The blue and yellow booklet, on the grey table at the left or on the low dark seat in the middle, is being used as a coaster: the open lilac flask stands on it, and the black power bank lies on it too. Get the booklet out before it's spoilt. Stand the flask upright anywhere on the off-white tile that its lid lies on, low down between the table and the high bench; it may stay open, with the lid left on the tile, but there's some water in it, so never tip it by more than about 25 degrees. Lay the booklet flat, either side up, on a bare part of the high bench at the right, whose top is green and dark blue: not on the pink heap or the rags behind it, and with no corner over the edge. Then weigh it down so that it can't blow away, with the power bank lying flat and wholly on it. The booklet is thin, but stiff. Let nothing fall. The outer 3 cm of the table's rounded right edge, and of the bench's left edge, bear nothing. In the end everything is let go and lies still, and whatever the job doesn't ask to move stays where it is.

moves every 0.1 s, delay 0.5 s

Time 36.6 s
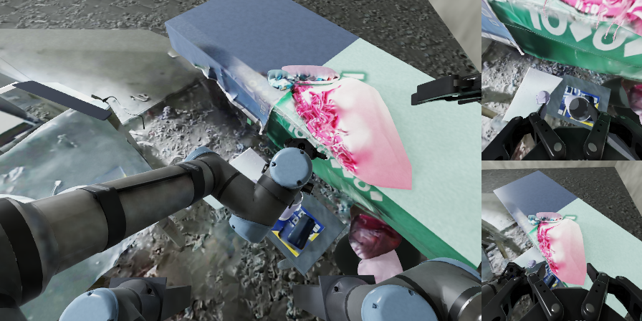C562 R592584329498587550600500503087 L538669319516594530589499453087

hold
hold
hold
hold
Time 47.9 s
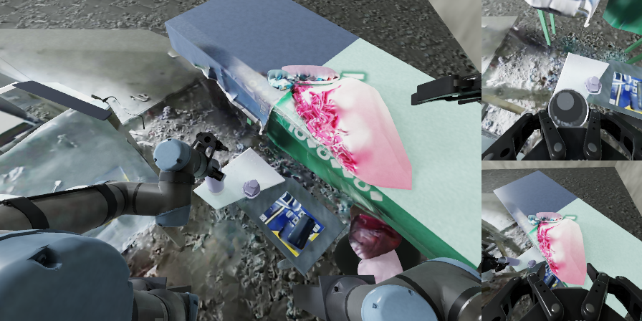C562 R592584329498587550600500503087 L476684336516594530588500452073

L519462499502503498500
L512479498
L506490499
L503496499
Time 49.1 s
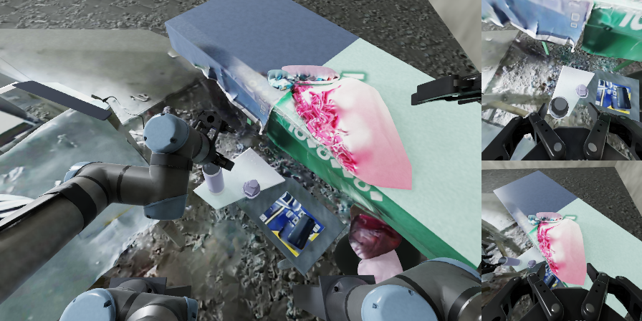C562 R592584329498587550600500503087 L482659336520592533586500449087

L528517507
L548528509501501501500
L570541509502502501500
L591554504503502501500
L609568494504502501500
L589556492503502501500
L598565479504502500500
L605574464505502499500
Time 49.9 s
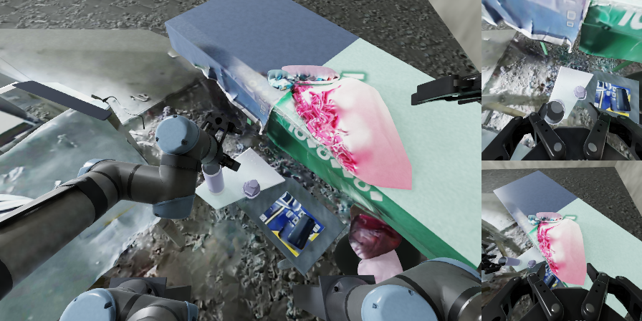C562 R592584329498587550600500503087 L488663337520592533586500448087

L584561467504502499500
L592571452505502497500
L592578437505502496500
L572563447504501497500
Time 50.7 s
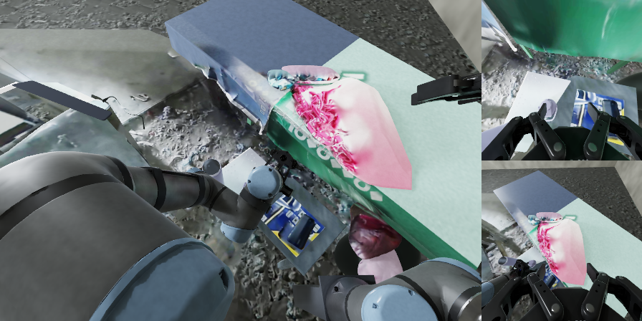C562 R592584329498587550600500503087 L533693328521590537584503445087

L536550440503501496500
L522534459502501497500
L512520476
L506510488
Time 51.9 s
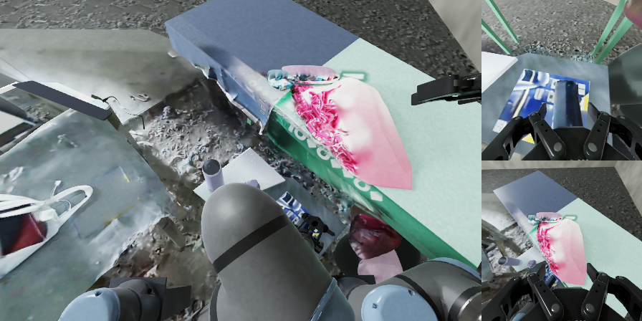C562 R592584329498587550600500503087 L561725294529586542582500443087

L500502501
L500502501
L500503500
L500504500
L500504500
L500503500
L500503500
L500504500
L500504500500501500500
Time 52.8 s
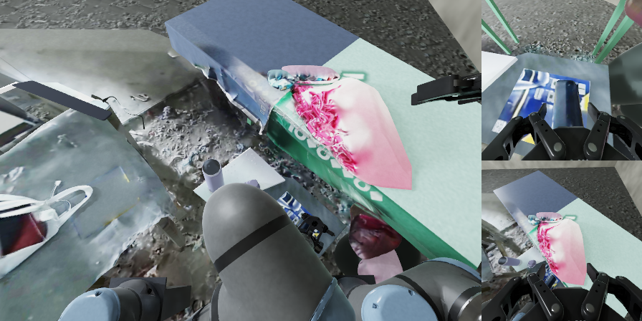C562 R592584329498587550600500503087 L561725294529586542582500443087

L500503500
L501503500
L501503500
L501504500
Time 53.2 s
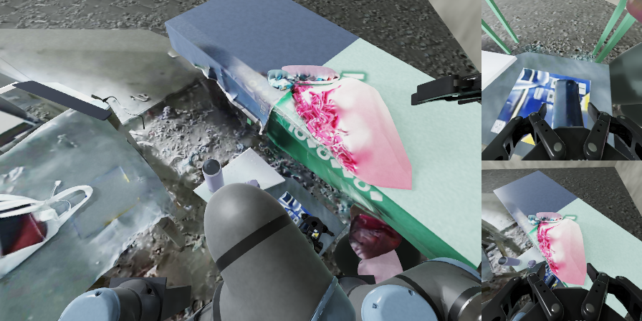C562 R592584329498587550600500503087 L561726294529586542582500443087

L500503500
L500503500
L500503500
L500503500
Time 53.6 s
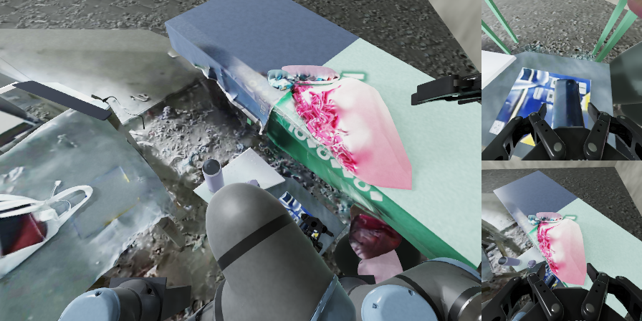C562 R592584329498587550600500503087 L561727294529586542582500443087

L500503500
L500503500
L500503500500501500500
L500503500
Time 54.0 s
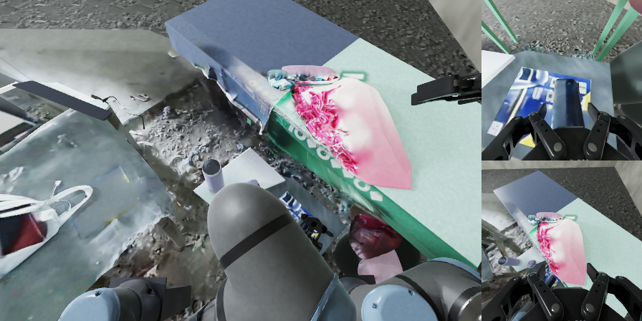C562 R592584329498587550600500503087 L561727294529586542582500443087

L500503500
L501503500
L501503500
L501503500
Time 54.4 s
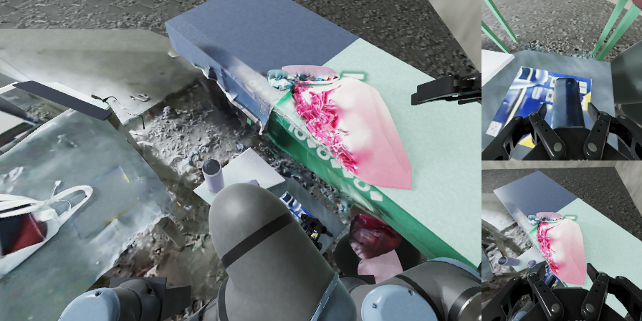C562 R592584329498587550600500503087 L561728294529586542582500443087

L500502500
L500503500
L500503500
L500503500
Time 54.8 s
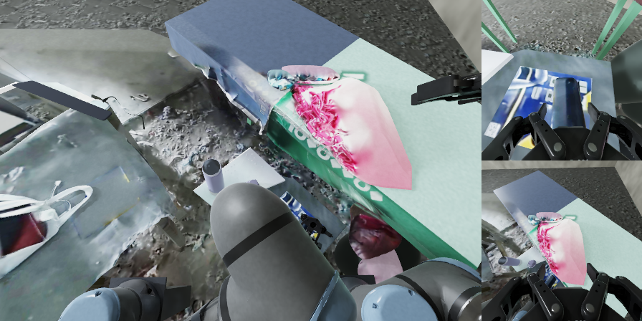C562 R592584329498587550600500503087 L561729294530586542581500442087

L500503500
L500503500
L500503500
L500503500
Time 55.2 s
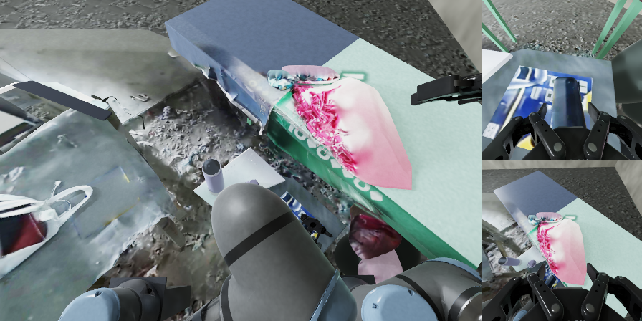C562 R592584329498587550600500503087 L561730294530586542581500442087

L500504500
L500504500
L500504500
L500500500
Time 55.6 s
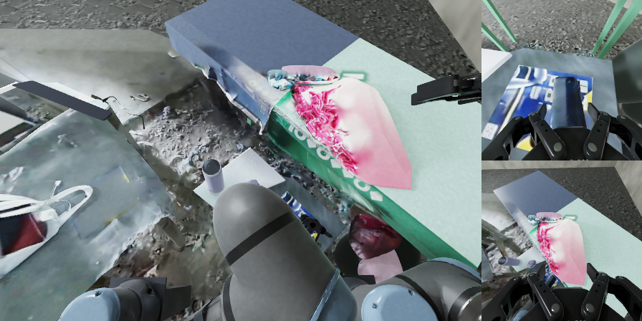C562 R592584329498587550600500503087 L561730294530586542581500442087

hold
hold
L499498499
L499497499
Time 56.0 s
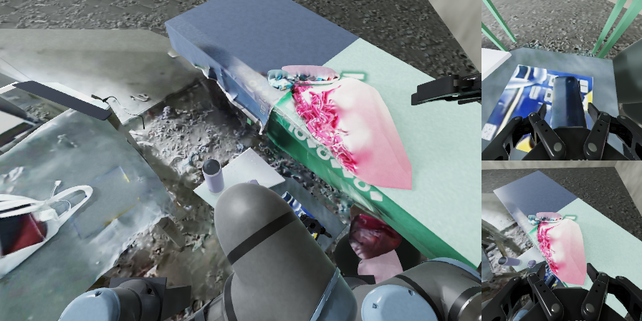C562 R592584329498587550600500503087 L562731294530586542581500442087

L499496499
L499496499
L500496500
L500496500
L500497500
L500498500
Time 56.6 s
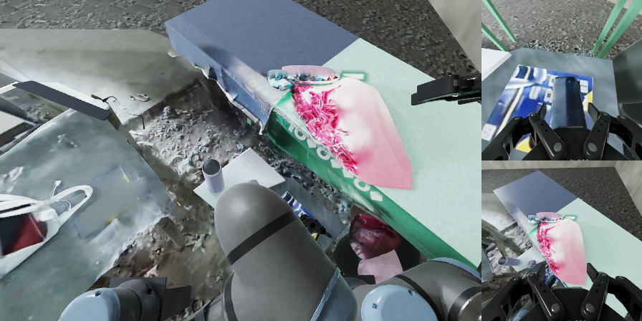C562 R592584329498587550600500503087 L562731294530586542581500442087

L500498500
hold
hold
hold
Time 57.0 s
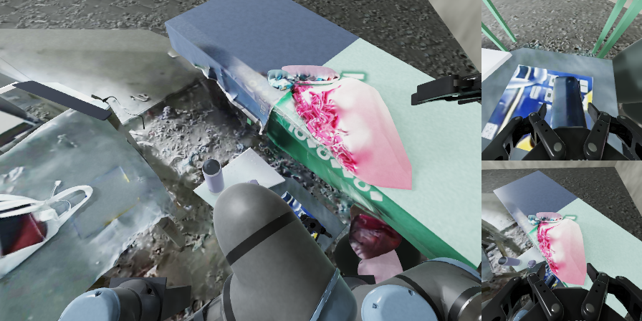C562 R592584329498587550600500503087 L561730294530586542581500442087

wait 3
L500497500500500500460
L500494500500500500460
L500494500500500500460
L500495500
L500497500500500500460
L500498500500500500460
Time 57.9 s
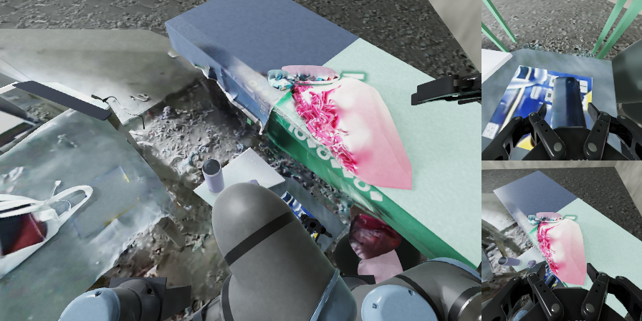C562 R592584329498587550600500503087 L561730294530586542581500442087

L500499500500500500460
L500500500500500500460
L500500500500500500460
hold
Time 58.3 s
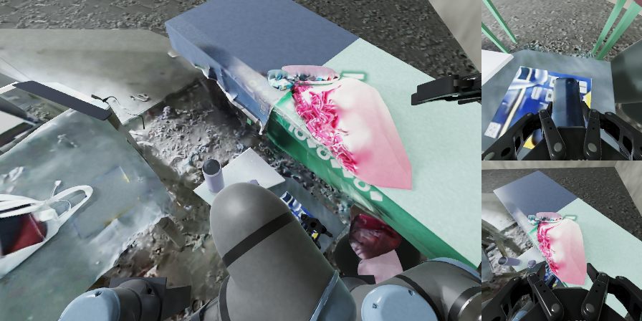C562 R592584329498587550600500503087 L561729294530586542581500442063

L500489500
L500478500
L494460509
L487446518
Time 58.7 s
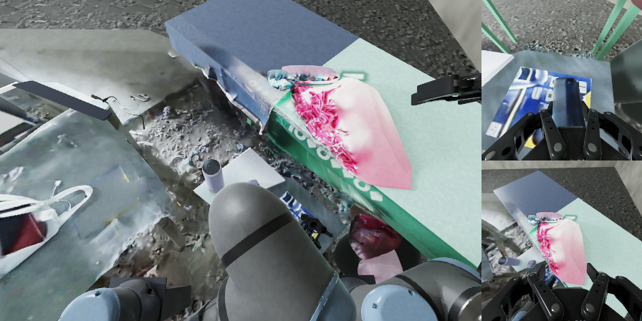C562 R592584329498587550600500503087 L561728294530586542581500442062

L477439530500499500490
L470436540
L464437547500498500490
L461437551
L459438553500498500490
L459438554500498500490
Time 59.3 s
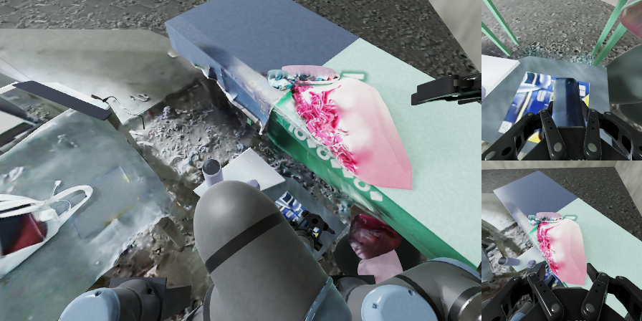C562 R592584329498587550600500503087 L560720296530586542581500442062

L458438554500497500490
L458438554
L458438554
L458438554500498500490
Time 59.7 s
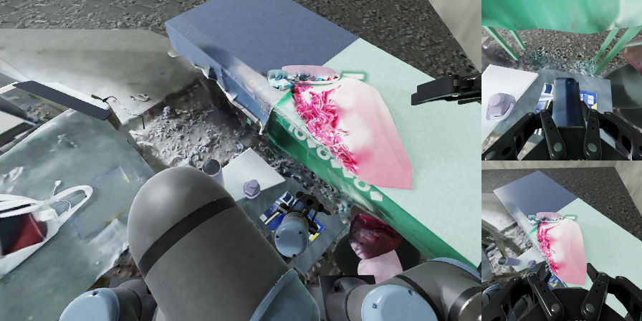C562 R592584329498587550600500503087 L553704307529586542582500443062

L458438555
L469453542
L469453542501498499490
L468452543
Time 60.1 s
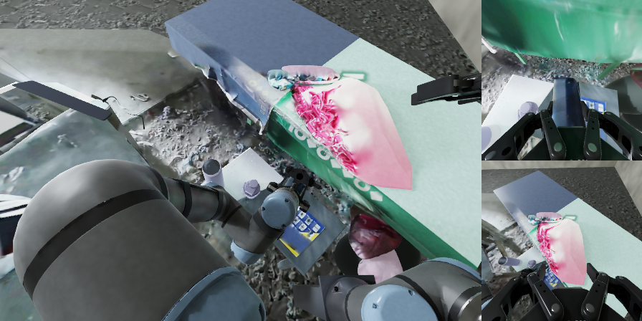C562 R592584329498587550600500503087 L543689321528586543583500445062

L465446548501498500490
L462442552500498500490
L460439554
L459438555500498500490
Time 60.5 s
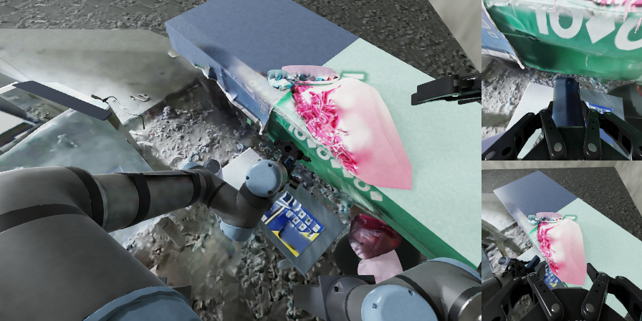C562 R592584329498587550600500503087 L534676333528586543584500446062

L469452542
L469452542
L468451543500498500490
L465446547
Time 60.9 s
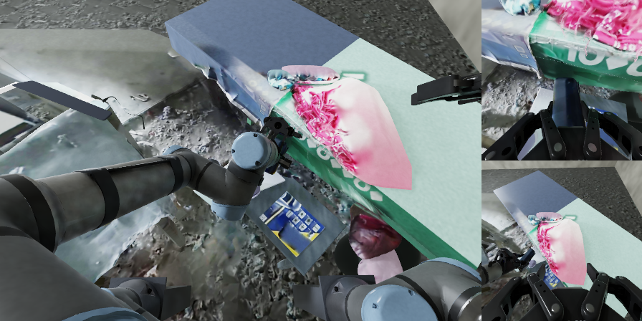C562 R592584329498587550600500503087 L527663345527586544585500447062

L462441551500498500490
L460439553500498500490
L460437555501497500490
L469452542
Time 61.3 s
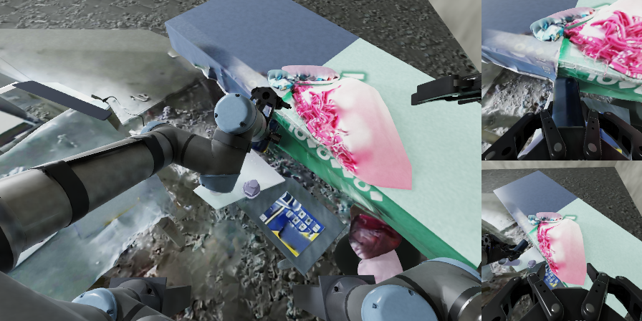C562 R592584329498587550600500503087 L518651356527586544586500449062

L469452542
L478466530
L485476521
L491486512
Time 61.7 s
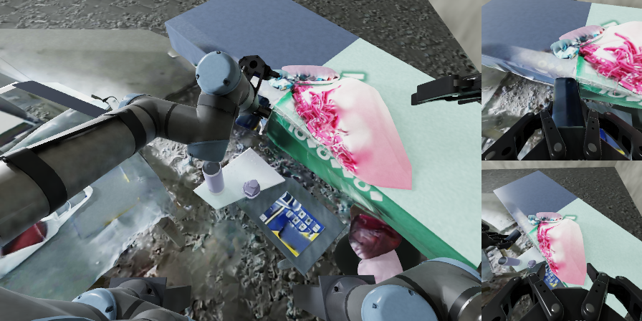C562 R592584329498587550600500503087 L510637369526586544587500450062

L496494506
L498498503
hold
L501503499
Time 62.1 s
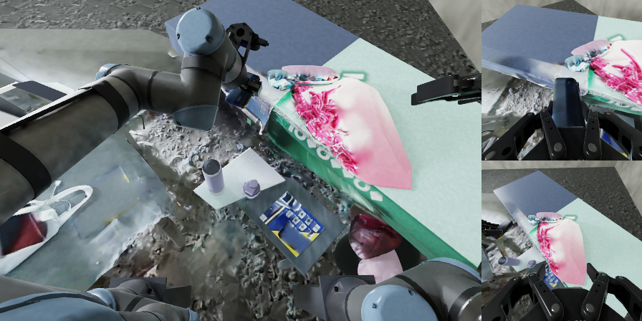C562 R592584329498587550600500503087 L503626379525586545588500452062

L502503498
L502503498
L502502498
L502502498
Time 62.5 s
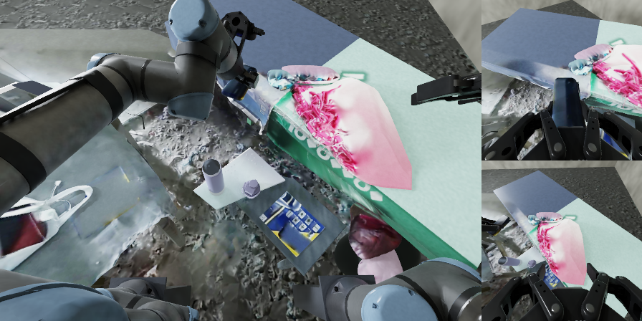C562 R592584329498587550600500503087 L501623381525585546588500452062

L501501499
hold
hold
hold
L499499504
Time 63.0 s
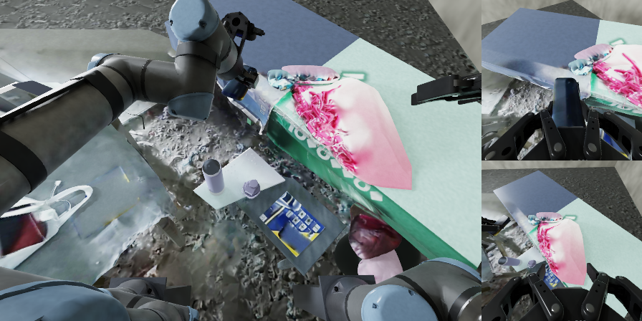C562 R592584329498587550600500503087 L501623381525585546588500452062

L498497513
L497495528
L494492547500499500490
L491491566
L487491583499498500490
L482493598
L477497609500498500490
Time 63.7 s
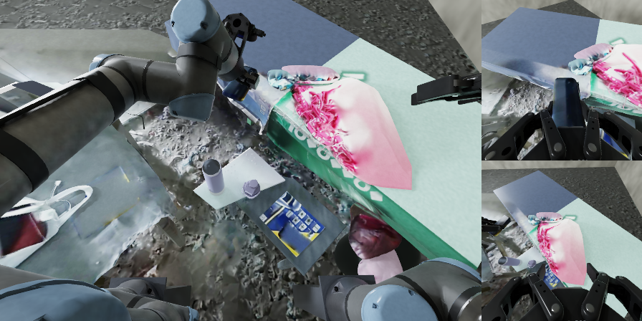C562 R592584329498587550600500503087 L502624382525585545588500452062

L472501617500497500490
L466507622
L461514623
L456520620500497500490
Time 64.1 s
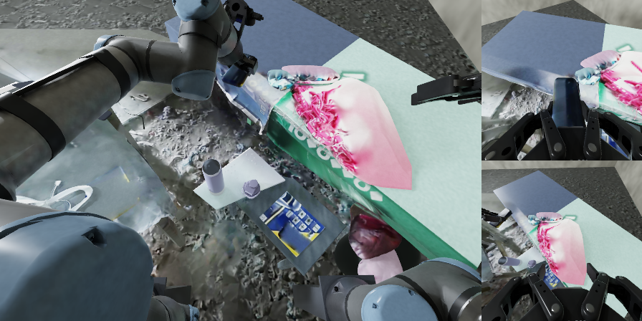C562 R592584329498587550600500503087 L500622396525586545588500452062

L452527615
L450532607500497500490
L448536597
L449539586500497500490
